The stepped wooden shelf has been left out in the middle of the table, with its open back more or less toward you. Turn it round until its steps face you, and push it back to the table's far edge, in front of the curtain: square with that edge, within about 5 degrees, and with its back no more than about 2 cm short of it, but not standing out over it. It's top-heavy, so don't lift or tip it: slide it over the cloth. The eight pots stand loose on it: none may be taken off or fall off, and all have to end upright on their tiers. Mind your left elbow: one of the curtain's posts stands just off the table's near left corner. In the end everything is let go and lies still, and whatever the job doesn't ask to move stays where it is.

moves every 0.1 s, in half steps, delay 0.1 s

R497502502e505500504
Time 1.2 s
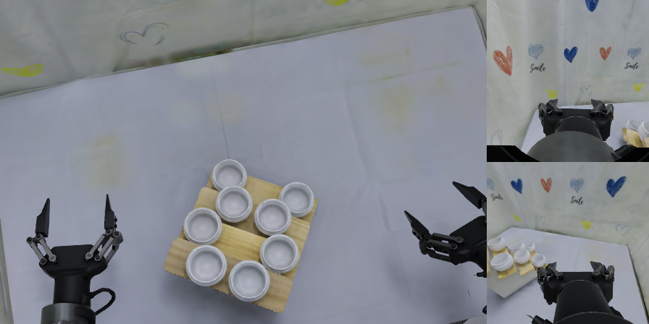C575 R569752308459559569586501551090e625682170 L438746310493525597600500507090e452727149

R488506503497494499500e521496520
R473514505497486499500e541492541
R460520507496480498500e558488566
R450528506493478497500e568484587
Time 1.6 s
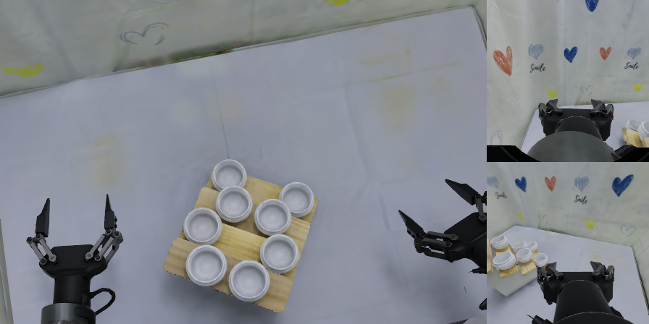C575 R565754309454561565582501557090e631680178 L438746310493525597600500507090e452727149

R442534504492472495500e574478609
R437542500491468493500e575474630
R436546498489466490500e569468647
R435550492488464488500e557466659
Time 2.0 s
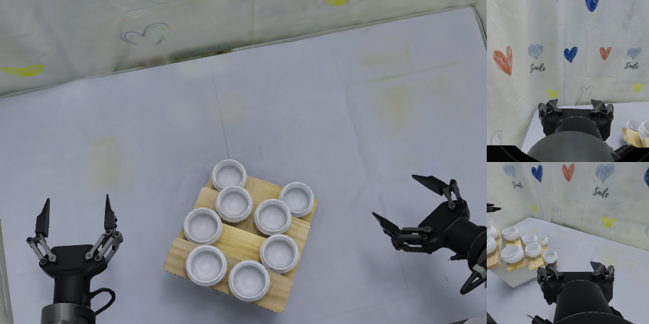C575 R553761310446566552570502571090e644676200 L438746310493525597600500507090e452727149

R437552488489464486500e542462666
R443554487491466485500e526460669
R447552485491466485500e510460666
R457552482491468485500e495462656
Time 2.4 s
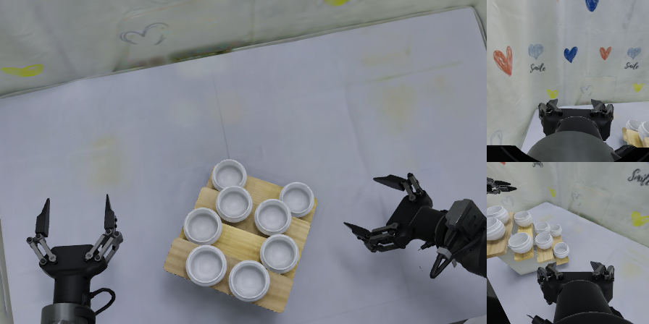C575 R543771307443574535553501585090e650669230 L438746310493525597600500507090e452727149

R463546485494470482500e484464642
R470542485495474484500e476468624
R476536487497478488500e473476600
R487528489497484490500e477480574
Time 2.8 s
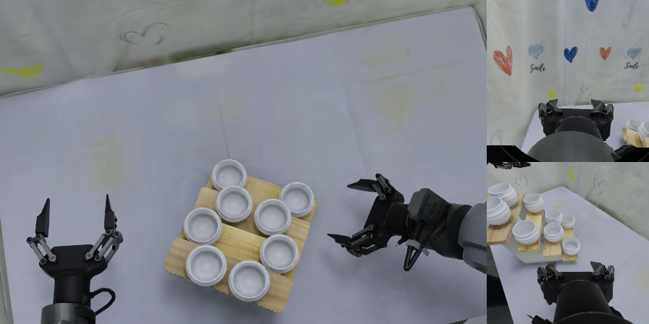C575 R537779305446581522538500593090e648663254 L438746310493525597600500507090e452727149

R493514497499490494500e483486545
R496504505e493494520
hold
hold
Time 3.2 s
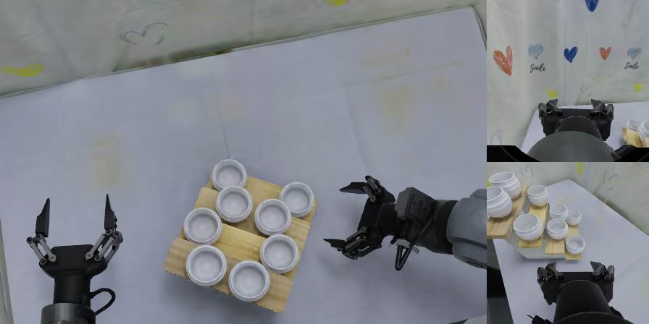C575 R536781304447582520533499594090e645661261 L438746310493525597600500507090e452727149

hold
hold
Re492480521
Re481460542
R502498503e474450550
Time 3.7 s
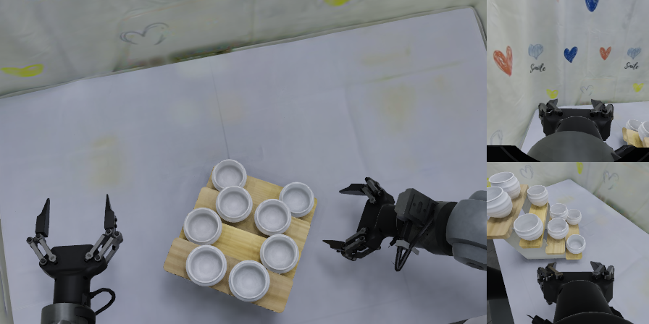C575 R536781304446582519534500594090e643658265 L438746310493525597600500507090e452727149

R503498505e469448553
R504496507e463444555
R506496510e458440558
R508496509e451438559
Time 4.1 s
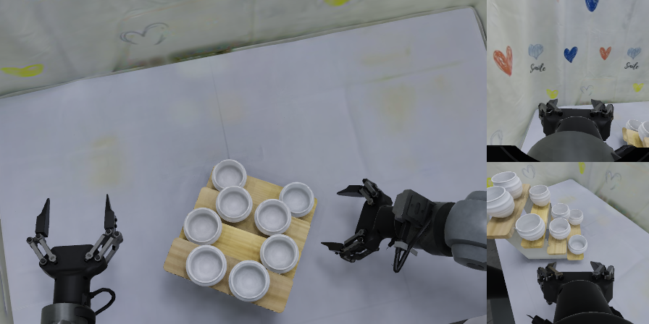C575 R535781303446582519533500594090e638651273 L438746310493525597600500507090e452727149

R510498506e445438560
R510498506e441440561
R510500506e436444561
R508500505e432448559
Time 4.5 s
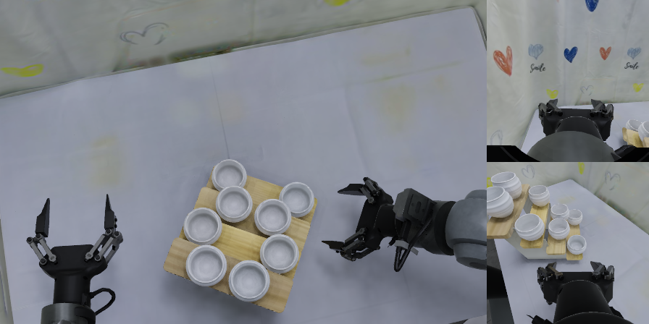C575 R535781304446582519533500594090e630642282 L438746310493525597600500507090e452727149

R507500503e430450558
R505500504e424454557
R505500504e422458556
R504500502e419462552
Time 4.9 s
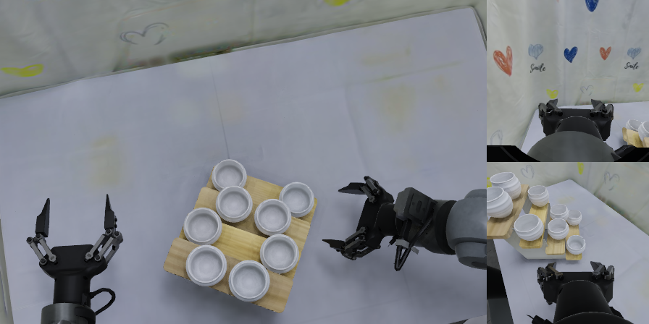C575 R536781304446582519533499594090e621636290 L438746310493525597600500507090e452727149

R504502500e425468547
hold
hold
R499498505
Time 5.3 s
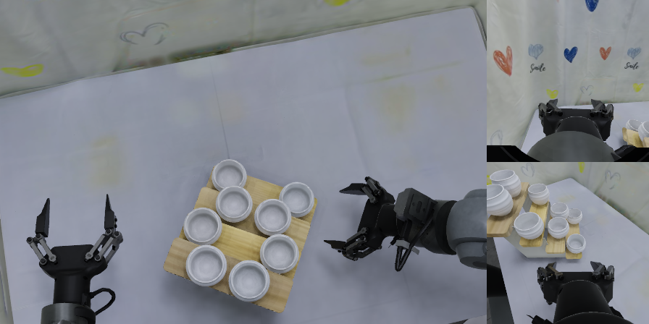C575 R536781304447583519533499594090e613632295 L438746310493525597600500507090e452727149

hold
hold
hold
hold
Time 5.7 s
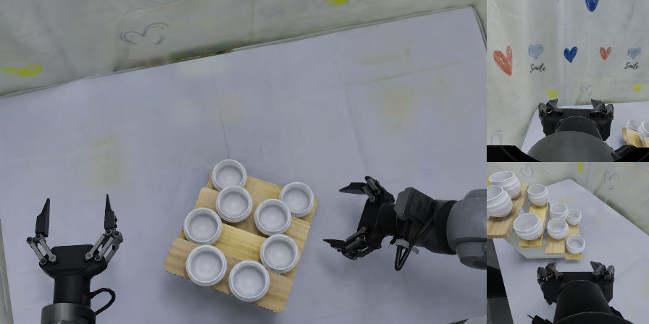C575 R536781304447582519533499594090e611632296 L438746310493525597600500507090e452727149

hold
hold
hold
R493510504500500500484
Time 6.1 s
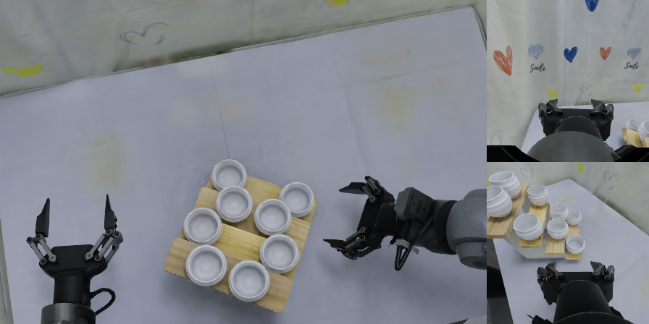C575 R536781304447582520533499594090e610633297 L438746310493525597600500507090e452727149

R483520507500500500484
R470536513500498500489
R463548513e494560525
R465548511e494560522
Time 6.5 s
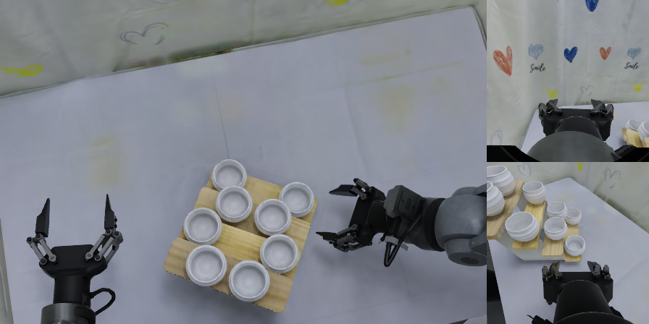C575 R532788307447583519533499594075e608638300 L438746310493525597600500507090e452727149

R469540507
R478530506
R483524503
R490512503500500500460
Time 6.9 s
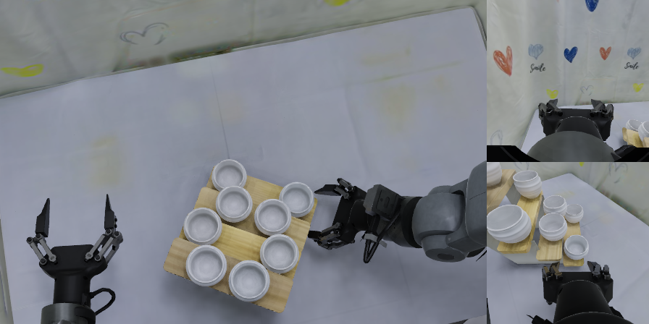C575 R527794308447583519533499594075e606646304 L438746310493525597600500507090e452727149

R496504500500500500460
R498500501500500500460
R497498499500500500460
R497498499500500500460
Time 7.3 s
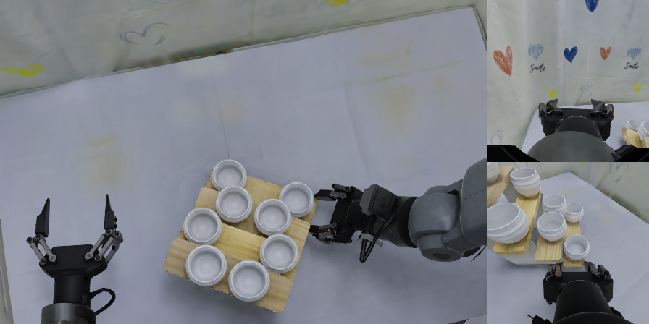C575 R527795308447583519533499594055e606647304 L438746310493525597600500507090e452727149

R498498501500500500460
R498492501
R498484501
R495486512501494502490
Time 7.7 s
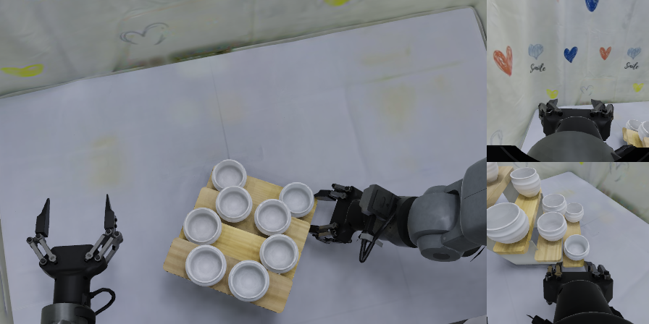C575 R527794308448583519533499594055e605646304 L438746310493525597600500507090e452727149

R492490521501490502490
R488492539501484502490
R486494550501480502490
R483494569504472502490
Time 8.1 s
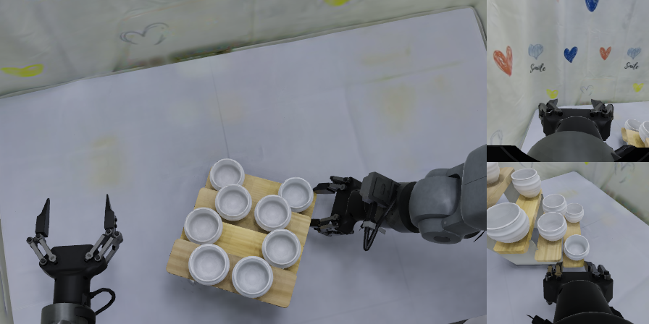C575 R527794313446583512523501597055e603644305 L438746310493525597600500507090e452727149

R479492578504468502490
R475492583503468501490
R471494580503466501490
R470496576504466502490
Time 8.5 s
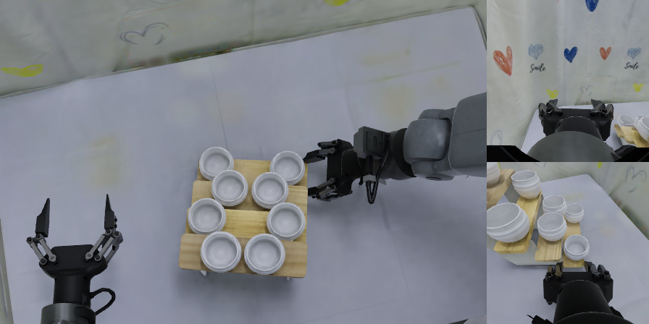C575 R523793326444583500500501600055e596644309 L438746310493525597600500507090e452727149

R471498573503466501490
R470498571503466501490
R467498570503466501490
R467498566503466501490
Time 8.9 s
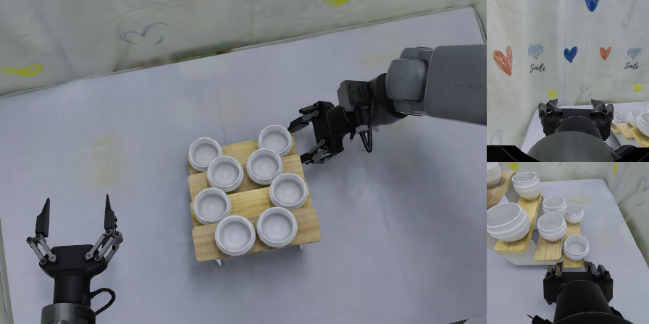C575 R519793339445583486476500597055e586649313 L438746310493525597600500507090e452727149

R470500562503470501490
R478500541503482501490
R481500535503484501490
R483498534500482500490
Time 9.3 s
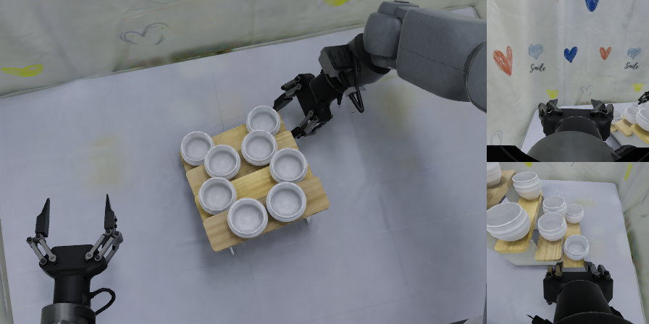C575 R515793347448583478460500592055e577657315 L438746310493525597600500507090e452727149

R481498535500482500490
R481500530503486501490
R487500517501494502490
R488500512501496502490e502522499
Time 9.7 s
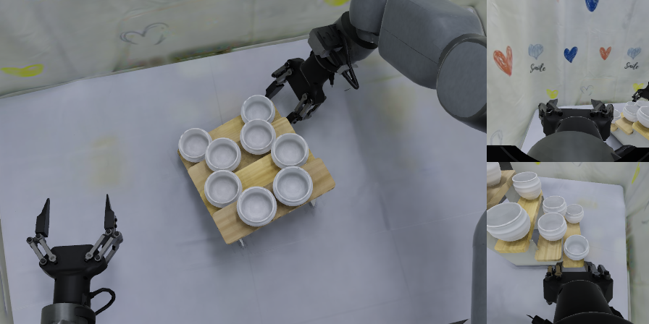C575 R513793352451583473451500587055e572663316 L438746310493525597600500507090e452727149

R492498514501494502490e502526499
R491496517501492502490
R493498516500492500490
R491498512
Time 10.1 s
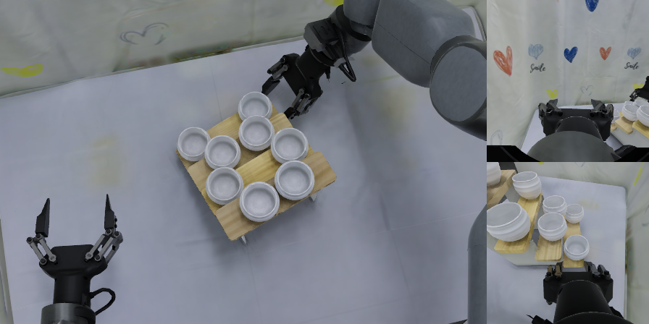C575 R512793354452583470447500585055e571667316 L438746310493525597600500507090e452727149

R492502507
R497506502e511514498
R498506501e512512497
hold
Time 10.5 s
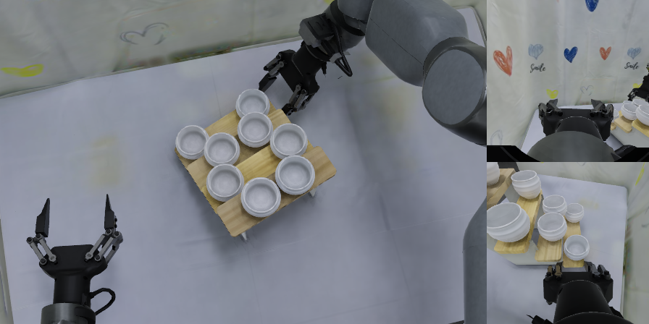C575 R511794355452583470446499584055e571670316 L438746310493525597600500507090e452727149

hold
hold
hold
R500498500500500500520
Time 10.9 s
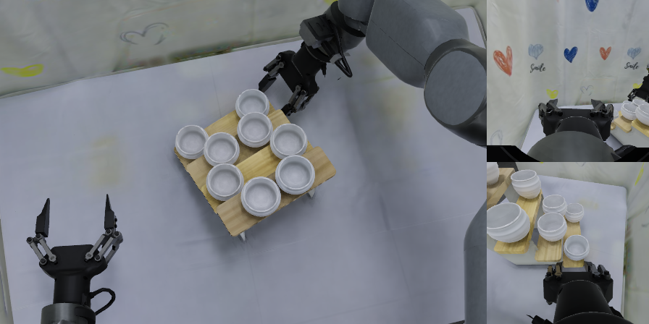C575 R511794355452583470446499584055e571671316 L438746310493525597600500507090e452727149

R500498500500500500520
R500498500500500500517
R503500501500500500506
hold
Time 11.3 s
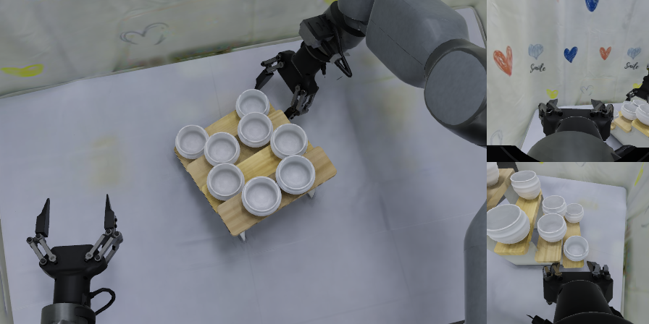C575 R511794355452582470446499584073e572670316 L438746310493525597600500507090e452727149

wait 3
R510482506
R523464512
R534450517503512501500
R541448515501522502500
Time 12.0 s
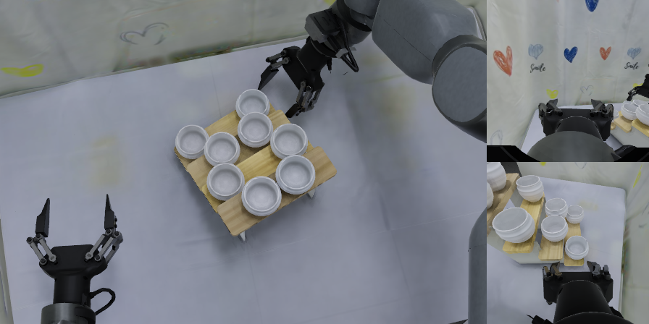C575 R514788357451582472449499586073e576666315 L438746310493525597600500507090e452727149

R545458501499530503500
R541470499502536503500
R541476483500536504500
R542478477499534503500
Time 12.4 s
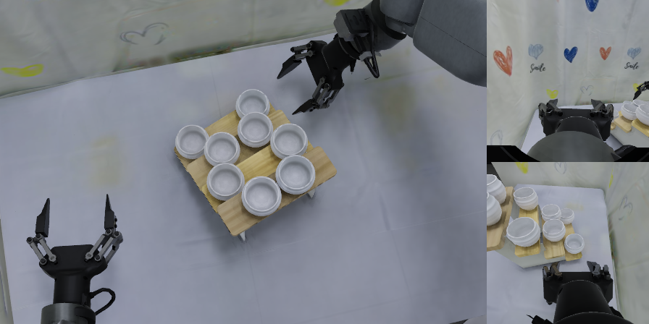C575 R521782357444581485470497595073e590654312 L438746310493525597600500507090e452727149

R545482471499534503496
R543484467500536504500e587466455
R545490459500536504493e590474449
R547492454500536504495
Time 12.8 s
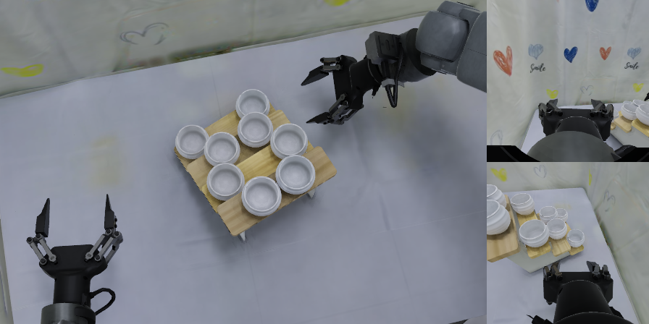C575 R529780352441581500496496600069e606647304 L438746310493525597600500507090e452727149

R546494447500536504494
R545494443499536505500
R542498438498536504494
R539500437500536504495
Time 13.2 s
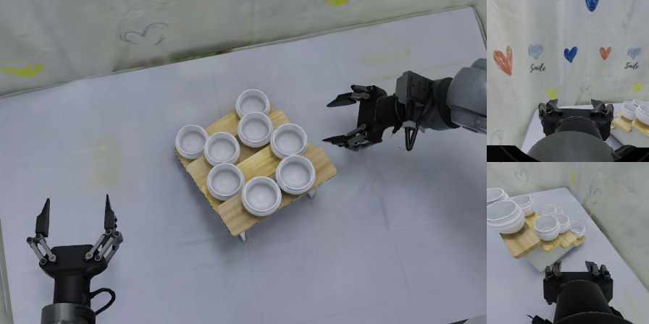C575 R538780342442579516522496598063e622645292 L438746310493525597600500507090e452727149

R531500431500536504493
R530502429499536505495
R518502429499536505500
R516504433500536504500
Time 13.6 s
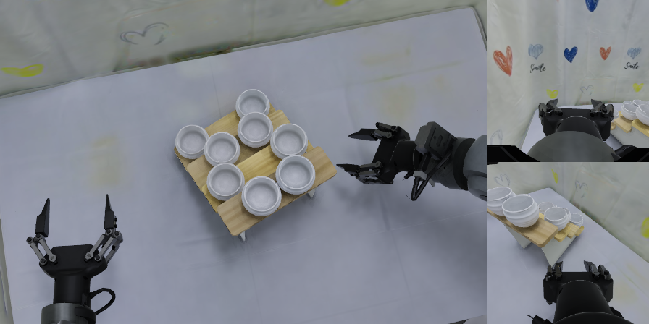C575 R544781330446578532546496589056e634648278 L438746310493525597600500507090e452727149

R504504432499536505500
R498506434499536505500
R487506438499534505500
R478510439497532507500
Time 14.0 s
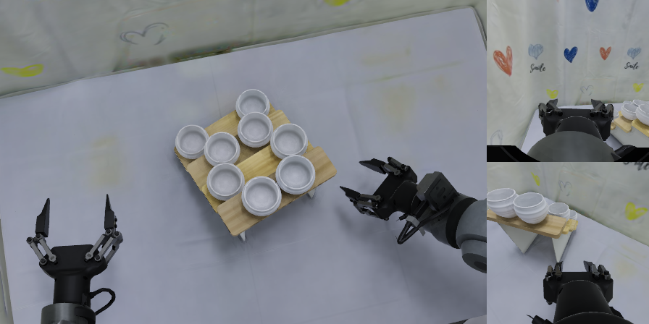C575 R544781320454576546568496573056e640654271 L438746310493525597600500507090e452727149

R482510457498518504500
R478514462496512500500
R476510479498518501500
R467510471498514501500
